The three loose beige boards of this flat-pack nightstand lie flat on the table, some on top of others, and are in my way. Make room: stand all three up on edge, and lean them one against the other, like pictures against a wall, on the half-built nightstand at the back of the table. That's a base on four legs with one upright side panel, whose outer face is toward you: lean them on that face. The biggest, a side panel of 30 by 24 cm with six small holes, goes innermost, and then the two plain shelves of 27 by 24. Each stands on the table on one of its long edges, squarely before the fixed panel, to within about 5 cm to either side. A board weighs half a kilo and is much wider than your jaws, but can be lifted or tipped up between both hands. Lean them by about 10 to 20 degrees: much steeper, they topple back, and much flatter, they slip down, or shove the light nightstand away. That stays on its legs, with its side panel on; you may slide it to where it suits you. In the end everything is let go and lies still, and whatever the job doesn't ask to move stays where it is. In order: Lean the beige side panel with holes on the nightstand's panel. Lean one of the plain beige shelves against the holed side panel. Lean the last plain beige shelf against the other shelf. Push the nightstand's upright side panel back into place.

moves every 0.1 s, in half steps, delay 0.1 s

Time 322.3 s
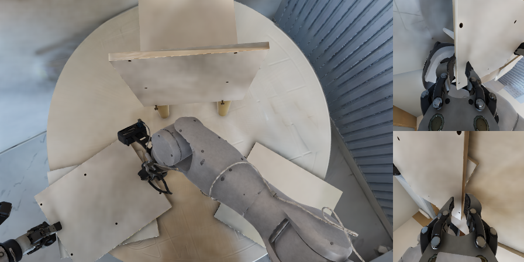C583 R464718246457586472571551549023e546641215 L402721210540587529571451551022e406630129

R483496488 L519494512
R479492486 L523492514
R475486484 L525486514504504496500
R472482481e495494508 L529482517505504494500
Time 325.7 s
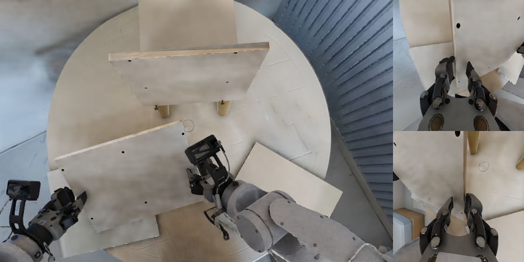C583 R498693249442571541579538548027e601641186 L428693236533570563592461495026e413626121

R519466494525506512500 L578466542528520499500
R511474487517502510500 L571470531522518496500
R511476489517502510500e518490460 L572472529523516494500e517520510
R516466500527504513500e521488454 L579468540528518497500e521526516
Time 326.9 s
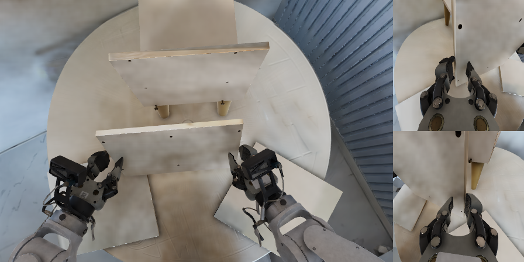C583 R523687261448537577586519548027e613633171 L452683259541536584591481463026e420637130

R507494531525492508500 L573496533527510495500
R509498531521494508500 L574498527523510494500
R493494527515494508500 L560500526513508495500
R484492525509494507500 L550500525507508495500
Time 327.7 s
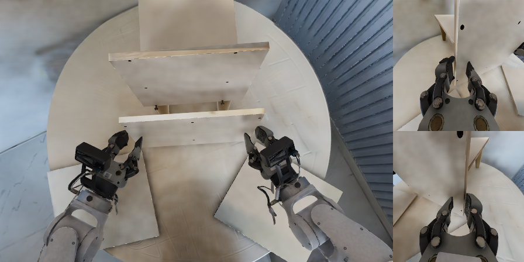C583 R531690273447522582585511552027e610635173 L461684272542521588591489459026e424644140

R469484505503494506500e484516498 L542496506502508496500
R470486501503492508500 L542496504503508494500
R470488499503492508500 L542496504503508494500
R468488501503492508500 L542494504502508496500
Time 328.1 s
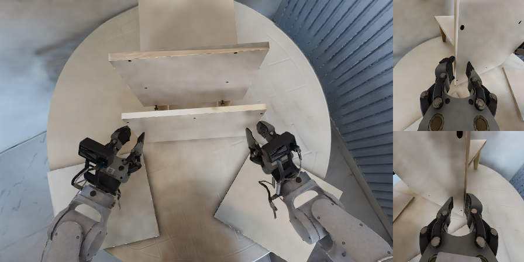C583 R532691275448521583585510551027e609636173 L462685274542520589591489459026e425645142

R466484499503492508500 L540492500502508496500
R464482495503492508500 L539492496503508494500
R465482493503492508500 L539494492501510494500
R465482491503492506500 L539494492500510496500
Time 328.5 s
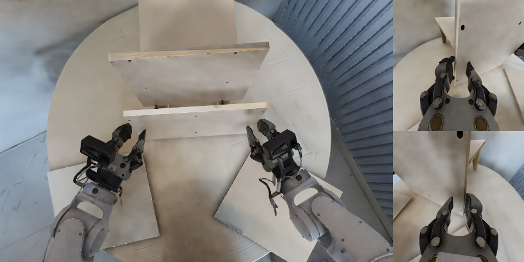C583 R533691277448521583585510551027e609637174 L462685275542519589591489460026e425646143

R463480490503492506500 L539494492500510496500
R463482490501492508500 L539494490500510496500
R463482490501492508500 L539494490500510496500
R463482490501492508500 L539494490500510496500
R463480490501492508500 L539492490500510496500
R463480490501492508500 L539492490500508496500
R463480490503492508500 L537492490500508496500
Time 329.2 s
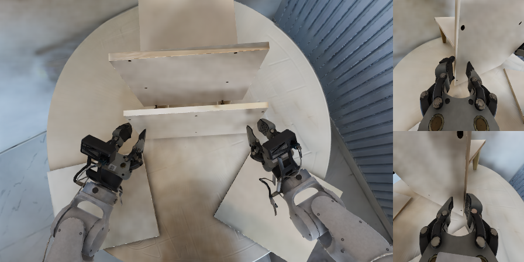C583 R533691277448521583585510551027e608637174 L462685276542519589591490460026e425646143

R463480488503492508500 L537494490501510494500
R463480488503492508500 L537494490501510494500
R463482488501492508500 L537494490500510496500
R463482488501492508500 L537494490500510496500
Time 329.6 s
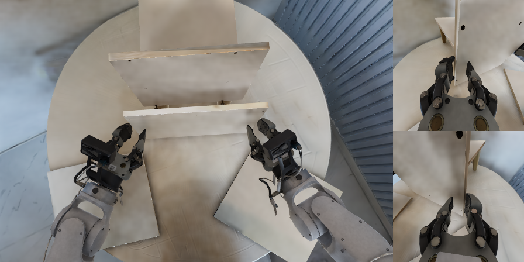C583 R533691277448520583585509551027e608637174 L462685275542519589591489460026e425646144

R463482488501492506500 L537494490500510496500
R463486490501492506500 L537498494500510496500
R462490494501492508500 L537502496500510496500
R462492496503492508500 L538504498500510496500
R463490492503492508500 L539500496500510496500
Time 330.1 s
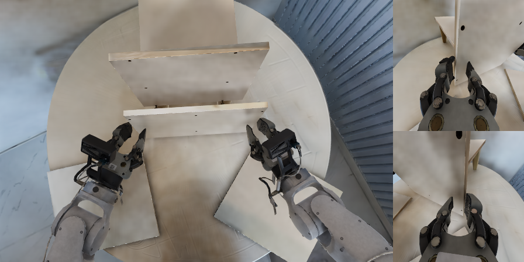C583 R533692277448521583585509551027e608637174 L462686276542519589591490460026e425646144

R461490492501492508500 L539500496500510496500
R458492494501492506500 L538502498500510496500
R458494494501492506500 L538504498501510494500
R461492492501492508500 L541498494501510494500
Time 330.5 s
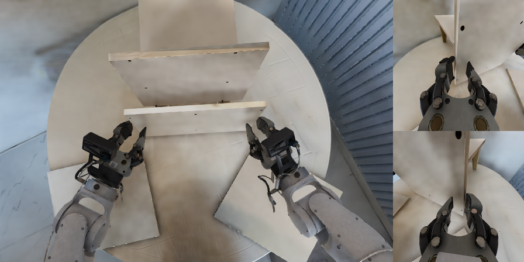C583 R532694278448520583586509551027e607639175 L462688278542519589591490460026e425647146

R461492492501492508500 L541498494500510496500
R461492492501492508500 L540500498500510496500
R458494494501492508500 L540504498501510494500
R459490492503492508500 L541500496501510494500
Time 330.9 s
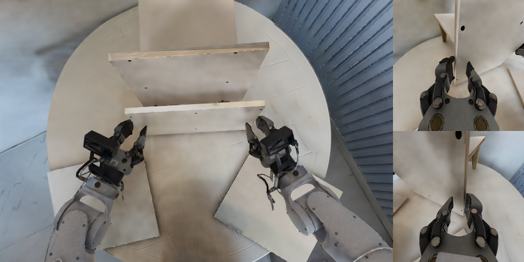C583 R533695279449521583586509550027e605640175 L462690279542519589591490459026e425648147

R457490492503492508500 L541500494500510496500
R457494490501492506500 L541502494500512496500
R457494490501492506500 L541504494501510494500
R459494490501492508500 L543504492501510494500
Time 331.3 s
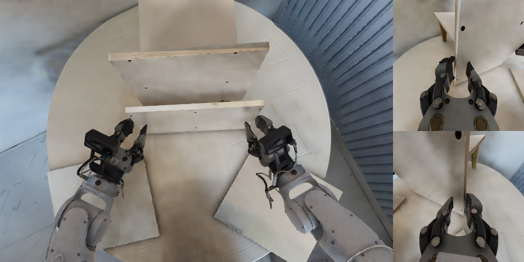C583 R532697280449520584586509550027e604640176 L462691279542519589591490459026e425648149

R459496488501492508500 L543504490500510496500
R459498486501490508500 L543504490500510496500
R459502484499490506500 L543506488498510496500
R500500500500500500500 L500500500500500500500
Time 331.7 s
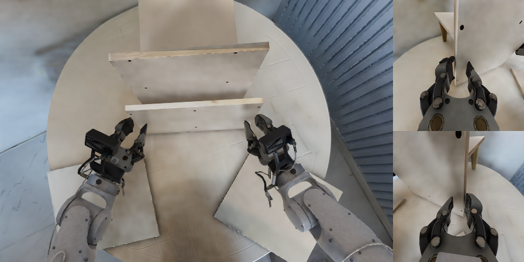C583 R532697281449518584586509550027e603641176 L461692280542517589591490459026e425648150

R500500500 L500500500
R496500498 L502500498
R494500497 L504500498
R494500497 L506500499
